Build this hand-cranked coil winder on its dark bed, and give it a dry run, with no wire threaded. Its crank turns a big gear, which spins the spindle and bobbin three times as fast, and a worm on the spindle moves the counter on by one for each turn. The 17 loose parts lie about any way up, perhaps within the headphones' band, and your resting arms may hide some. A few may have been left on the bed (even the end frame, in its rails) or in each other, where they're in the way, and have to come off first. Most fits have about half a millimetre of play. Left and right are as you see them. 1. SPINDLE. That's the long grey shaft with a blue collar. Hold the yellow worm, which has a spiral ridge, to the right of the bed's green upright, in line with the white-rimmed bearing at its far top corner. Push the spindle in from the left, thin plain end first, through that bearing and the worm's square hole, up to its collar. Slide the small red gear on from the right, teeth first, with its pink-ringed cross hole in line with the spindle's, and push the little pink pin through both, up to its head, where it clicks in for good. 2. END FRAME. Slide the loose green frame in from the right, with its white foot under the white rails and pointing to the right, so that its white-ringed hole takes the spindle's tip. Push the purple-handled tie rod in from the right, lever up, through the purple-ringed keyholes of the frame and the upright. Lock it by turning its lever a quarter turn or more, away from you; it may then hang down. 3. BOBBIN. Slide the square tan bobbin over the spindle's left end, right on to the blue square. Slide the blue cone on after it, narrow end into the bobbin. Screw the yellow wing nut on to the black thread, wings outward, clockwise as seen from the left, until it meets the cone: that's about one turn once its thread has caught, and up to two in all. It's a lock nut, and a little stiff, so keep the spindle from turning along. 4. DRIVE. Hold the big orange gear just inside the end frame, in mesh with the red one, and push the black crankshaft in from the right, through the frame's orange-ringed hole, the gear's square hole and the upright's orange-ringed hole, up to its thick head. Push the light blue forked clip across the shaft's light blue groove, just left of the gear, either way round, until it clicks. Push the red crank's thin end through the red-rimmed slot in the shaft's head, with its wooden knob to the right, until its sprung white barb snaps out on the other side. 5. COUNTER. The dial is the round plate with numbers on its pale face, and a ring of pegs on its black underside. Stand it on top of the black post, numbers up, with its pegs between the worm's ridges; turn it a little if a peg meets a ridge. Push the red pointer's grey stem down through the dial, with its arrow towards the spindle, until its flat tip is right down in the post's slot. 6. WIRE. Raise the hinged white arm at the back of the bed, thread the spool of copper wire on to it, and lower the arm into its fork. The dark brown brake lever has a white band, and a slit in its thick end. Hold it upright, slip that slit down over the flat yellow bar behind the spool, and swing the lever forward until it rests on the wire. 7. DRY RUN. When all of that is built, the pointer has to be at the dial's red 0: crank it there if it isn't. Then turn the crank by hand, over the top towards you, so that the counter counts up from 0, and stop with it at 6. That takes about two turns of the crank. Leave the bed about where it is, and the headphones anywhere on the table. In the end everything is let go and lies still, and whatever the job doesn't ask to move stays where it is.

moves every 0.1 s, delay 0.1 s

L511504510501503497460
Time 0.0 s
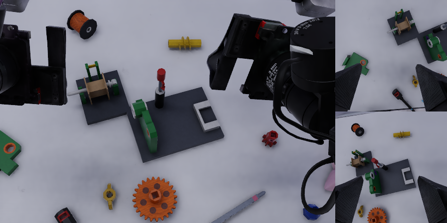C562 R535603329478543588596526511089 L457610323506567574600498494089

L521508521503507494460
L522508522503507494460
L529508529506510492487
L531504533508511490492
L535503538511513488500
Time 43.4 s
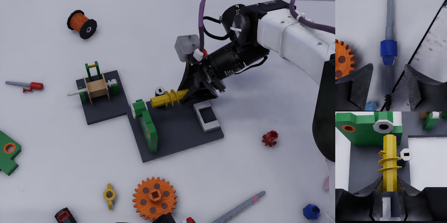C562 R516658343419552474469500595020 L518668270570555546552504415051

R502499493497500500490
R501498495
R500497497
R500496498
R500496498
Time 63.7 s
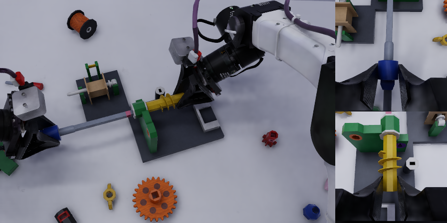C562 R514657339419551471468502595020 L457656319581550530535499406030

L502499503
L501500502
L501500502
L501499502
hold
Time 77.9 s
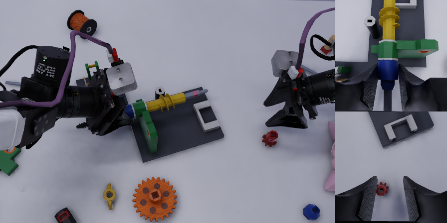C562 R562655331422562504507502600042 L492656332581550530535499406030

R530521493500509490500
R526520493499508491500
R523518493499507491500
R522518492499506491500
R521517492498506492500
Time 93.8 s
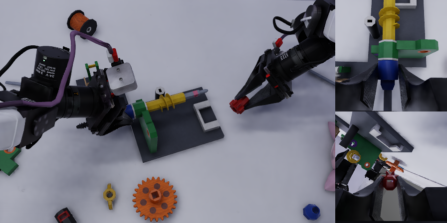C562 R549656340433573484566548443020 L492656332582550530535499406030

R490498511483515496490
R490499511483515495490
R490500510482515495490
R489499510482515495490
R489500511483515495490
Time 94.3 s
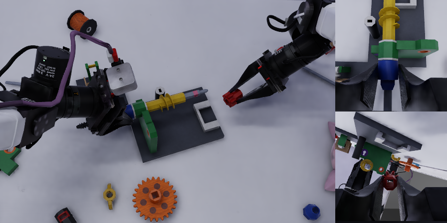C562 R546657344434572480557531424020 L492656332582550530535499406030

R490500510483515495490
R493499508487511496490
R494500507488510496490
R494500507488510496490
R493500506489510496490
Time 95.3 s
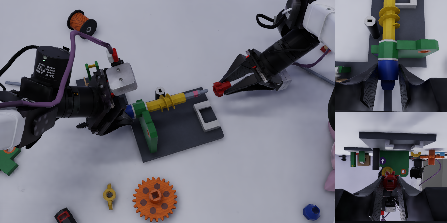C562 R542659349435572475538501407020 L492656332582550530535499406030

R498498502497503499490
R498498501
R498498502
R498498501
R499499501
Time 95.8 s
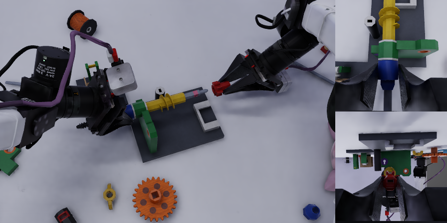C562 R541659349436572474534497406020 L492656332582550530535499406030

hold
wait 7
L497500499
L497500499
L496500498
L496500498
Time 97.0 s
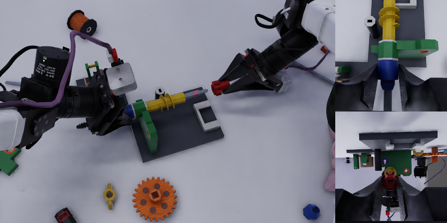C562 R541659349436572474534497406020 L492656332582550530535499406030

L496500498
L496500498
L496500498
L496500498
L497500497
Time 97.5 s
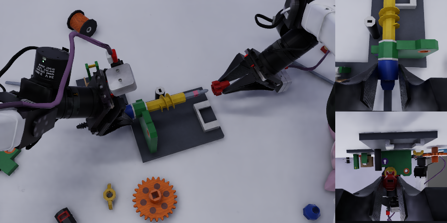C562 R541659349436572474534497406020 L492656332582549530534500406030

L498500497
L499500497
L499500497
L500500498
L500500498
L501500498
L501500498
L502500499
L502500499
L502500500
L502500500
L503500501
L503500501
L504500501
L504500501
L504500502
L505500502
L505500502
L506500502
L506500502
L506500503
L505500503
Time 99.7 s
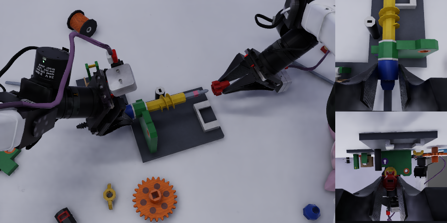C562 R541659349436572474534497406020 L492656332582549530534500406030

L505500502
L505500502
R497499500 L505500502
R495499499501500501490 L504500502
R494500499501501502490 L504500502
R492500498 L503500502
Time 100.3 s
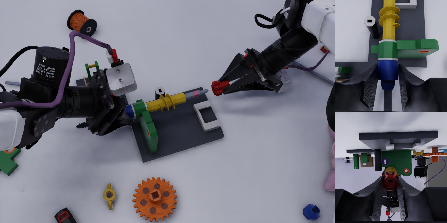C562 R541659349436572474534497406020 L492656332582549530534500406030

R493500497 L503500502
R495499496 L502500501
R496497497
R497496497 L501500501
R498496497
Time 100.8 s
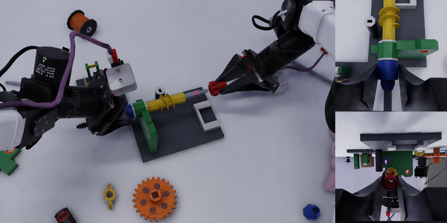C562 R539660349435571475534498406020 L492656332582549530534500406030

R498495497 L500500500
R498493499
R499493501
R499493501
R500495501 L499500500
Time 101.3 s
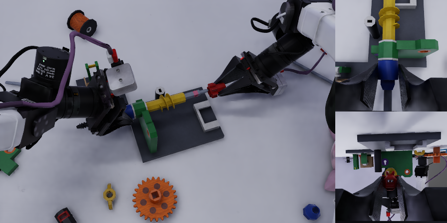C562 R539660349434571475534497406020 L492656332582549530534500406030

hold
hold
hold
L498500500
hold
hold
hold
L498500499
L498500499
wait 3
R500502500 L499500499
R501503500
R501503500 L500500499
R500503499
R500502500 L501500499
R501502500
R501503500 L502500500
R500502499
R500502500
R500502500 L502500501
R500502500 L502500501
R501502500 L503500501
R501502500 L503500501
R500502500 L503500501
R500502500 L504500502
R500502500 L504500502
R500502500 L504500502
R500502500 L505500502
R500502500 L505500502
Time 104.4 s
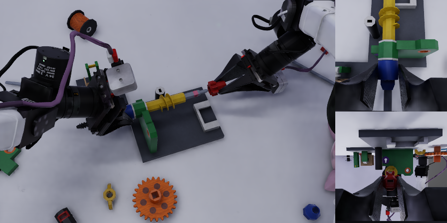C562 R539658349434571476534499406020 L492656332582550530534499406030

R500502500 L505500502
R500502500 L504500502
L504500502
L503500502
L502500502
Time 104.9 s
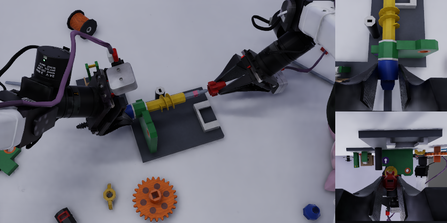C562 R539659349434571475534498406020 L492656332581550530535499406030

L502500501
L501500501
R499500499
R497500499 L500500501
R496500498
R494500497 L499500500
R492499496
R490497496
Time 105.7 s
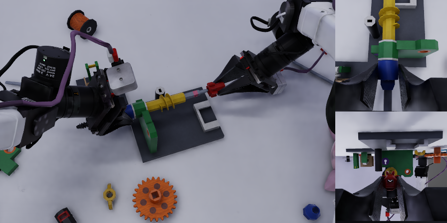C562 R538660348434571475534498406020 L492656332581550530535499406030

R491496497 L498500500
R500500500 L498500500
R500500500500500500490 L497500499
L496500499
L495500499
R502500501 L495500498
R505500502 L494500498
R504497502 L494500498
R502495503500498500490 L494500498
R501495502 L494500498
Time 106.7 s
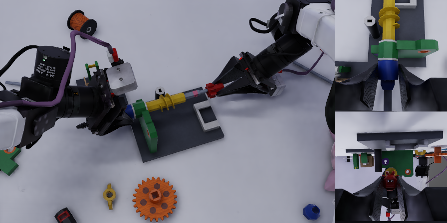C562 R538660348434571475533497406020 L492656332581550530535499406030

R502495502 L494500498
R503495499 L494500498
R502495499 L496501497
R502495500 L497500497
R502495501 L499500497
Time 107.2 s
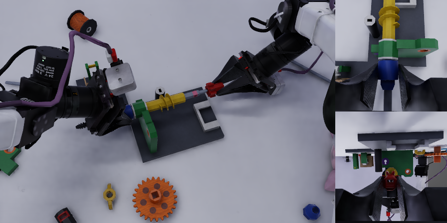C562 R538660349434570474534497406020 L491656332582550530535499406030

R502496501 L501500498
R502497501 L503501499
L503501500
L503500500
L503500501
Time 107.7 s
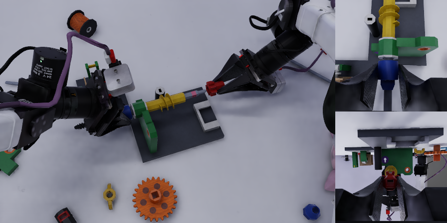C562 R538658349434570473535497406020 L491656331582550530534500406030

L504500501
L504500502
L505500502
L505500502
L506500502
L506500502
L506500503
L507500503
L507500503
L507500503
L508500503
L507500503
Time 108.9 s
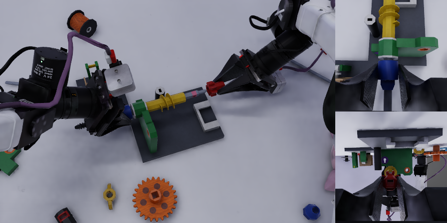C562 R538659349434571473535497406020 L491656332581550530535500406030

L506500503
L504500502
L504500502
R499500500 L503500502
R497500499501501500490 L503500502
R495500498 L502500502
R493500497 L502500501
R491499494 L501500501
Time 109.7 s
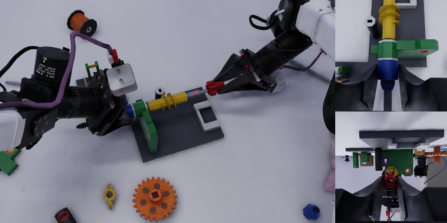C562 R538659349434571474535498406020 L492656332581550530535500406030

R488497493
R488495493
R485492492
R483491490
R481489490 L500500501
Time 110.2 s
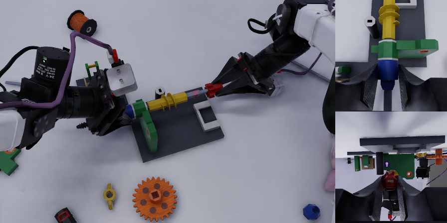C562 R538662349434571475533497406020 L492656332581550530535500406030

R500500500500500500490
L499500500
hold
R498499498
R499499497 L500500500
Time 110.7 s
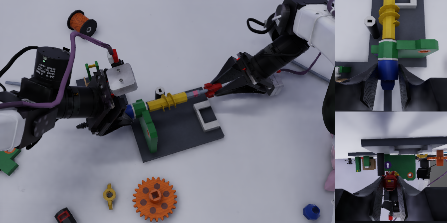C562 R537662350435572476532497405020 L492656332581550530535500406030

R499499498 L500500501
R501499499 L501500501
R504499500
R504496499498500500490 L502500501
R504492498496500499490 L502500501
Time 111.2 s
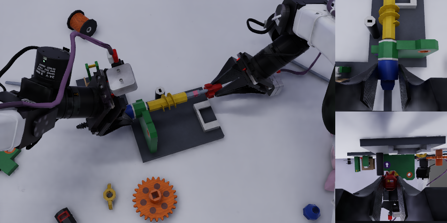C562 R537662349435571475533497406020 L492656332581550530535500406030

R502489496495499498490 L502500501
R502487494494499498490 L502500501
R501488494494500499490 L502500501
R502493494495500499490 L502500501
R502498496496500500490 L502500501
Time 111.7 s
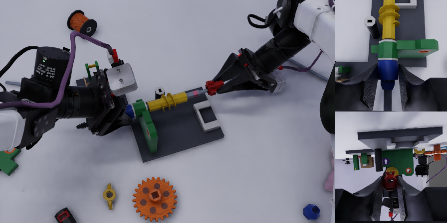C562 R538659349436571471534493406020 L492656332581550530535500406030

R502500497 L501500501
R502501499
R502500499 L500500500
L499500500
hold
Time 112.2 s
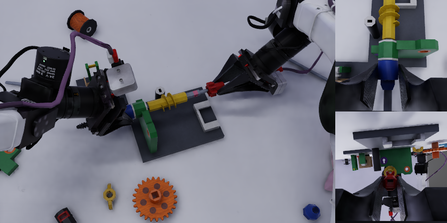C562 R538658348436571469534490407020 L492656332581550530535500406030

hold
L498500500
R500501501 L498500500
R500501501 L497500499
R499501501 L497500499
L497500499
L498500499
L498500499
hold
L499500500
hold
L501500499
R500501501 L502500499
L502500500
L502500500
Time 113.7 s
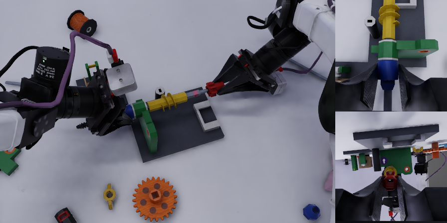C562 R538659348436570469535490407020 L492656332582550530535500406030

L502500501
L503500501
L503500501
L503500502
L504500502
L504500502
L504500502
R498500500 L503500501
R496500500 L502500501
R494500499 L502500501
R493499498500501500490 L501500501
R491499497
R488499495
R488498494
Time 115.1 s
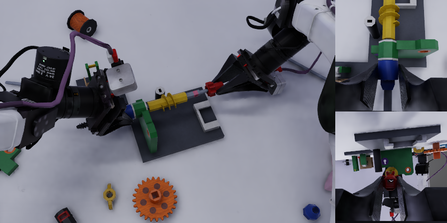C562 R537659348436571469534490406020 L492656332582549530534500406030

R488497493 L500500501
R486497492
R485496492 L500500500
R483496491
R480496491
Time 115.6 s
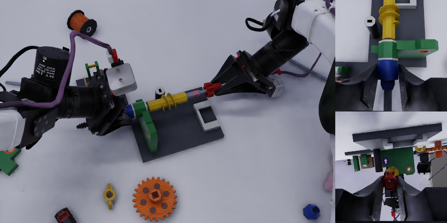C562 R537659348435570470532488406020 L492656332582549530534500406030

R480496491 L499500500
R484496492
R488496493
R487496493502499500490
R484496492
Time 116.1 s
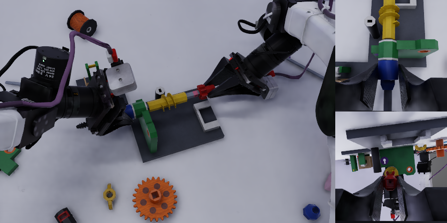C562 R533659346435569469532488406020 L492656332582549530534499406030

R481496491
R480496491 L499500500
R500500500500500500490 L498500500
hold
hold
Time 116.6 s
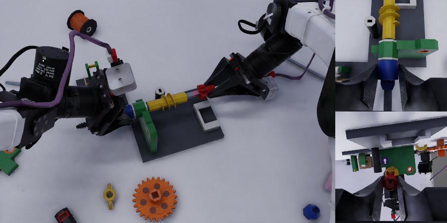C562 R533659346435570469531488406020 L492656332582549530535499406030

hold
R497500499 L499500500
R495500498
R494500498
R493500497 L500500500
R491500497
R490500496 L501500500
R490500496
R490500496
R490500496
R489500496
R490500496
R490500496
R490500496
R491500496 L500500500
R491500497
R491500497
R491500497
R491500497 L499500500
R492500497
R492500497
R492500497
R492500496
R492500496
R492499497 L499500499
R493499497 L498500499
R493499498 L498500499
R493499498 L498500499
R493499498 L498500499
R493500499 L498500499
R494500499 L498501499
R494500499
R495500498
R495501498
R495501498
R495501497
R496500497
R496500497 L501501500
R496500496
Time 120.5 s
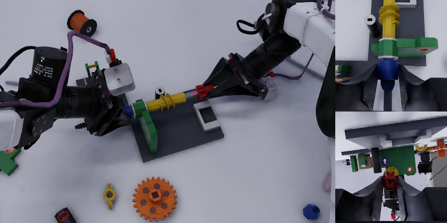C562 R532659346435570469532488406020 L491656332582549530535499406030

R496499498
R496498498
R496497499 L502500500
R496496498
R497496499
R497496499 L501500501
R497496499
R497496499
R497496499
R497496499
R497496499
R497496499
R500500500 L501500500
hold
L500500500
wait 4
L499500500
R501500501505500502490
R502500502510499503490
R503500503514499505490
R504500505516498506490
R504500504512498505490 L498500499
R506500505509499503490 L499500500
R508500505507500501490
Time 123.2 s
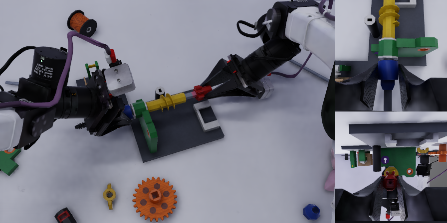C562 R531659346432569475533499406020 L491656332582549530534499406030

R508499504506501500490 L500500500
R509499504505501500490
R509499504505501500490
R508500504504501499490 L501500500
R507500503503501499490 L501500500
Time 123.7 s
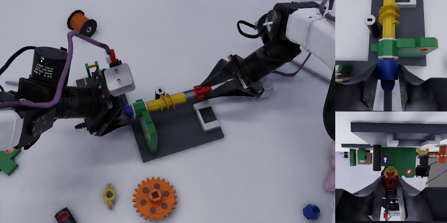C562 R531659346431569477534503406020 L491656332582549530534499406030

R506500503 L502500501
R506500503 L503500501
R506500502 L503500501
R506500502 L504500502
R505500502 L504500502
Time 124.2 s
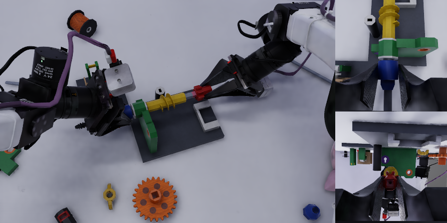C562 R531659346431569478534504406020 L491656332582549530534500406030

R504500502 L504500502
R503500501 L504500502
R502500501 L504500502
L505500502
L505500502
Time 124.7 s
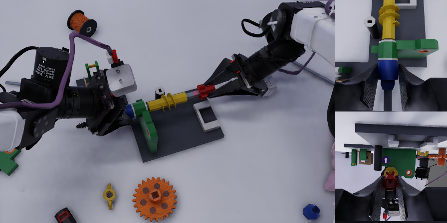C562 R533659347432570480533505406020 L492656332582549530534501406030

R495499498 L505500502
R495499498 L506500502
R495499498 L506500502
R496499498 L505500502
R497499499 L504500502
R498499499 L504500502
R498499499 L503500502
R496499498 L502500501
R494499498 L501500501
R493499497 L500500500
R492499497 L499500500
R492499497
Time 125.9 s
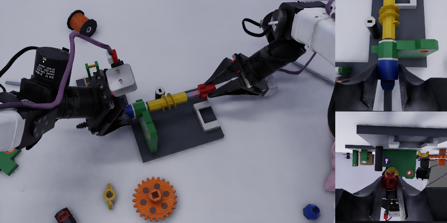C562 R533659347432571480533504406020 L492656332582549530534500406030

R490499496 L498500499
R487499495 L498500499
R485498494500498502490 L497500499
R485499494 L497500499
R486499494 L496500499
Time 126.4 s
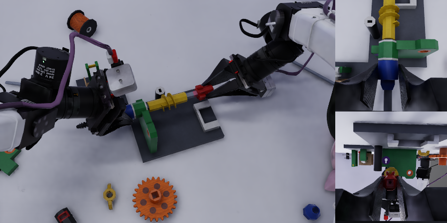C562 R531659346433571479533504406020 L492656332582549530534500406030

R489499496 L496500499
R490499496 L496500499
R488499495 L496500498
R487499495 L496500498
R487499495 L496500498
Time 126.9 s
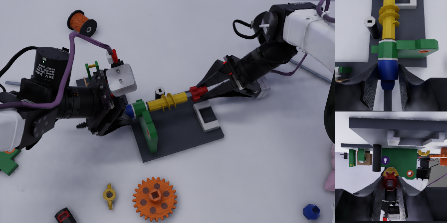C562 R528659345433571479534504406020 L492656332582549530534500406030

R486499495 L497500499
R486499494 L498500498
R488499495 L500500498
R489499495
R489499495
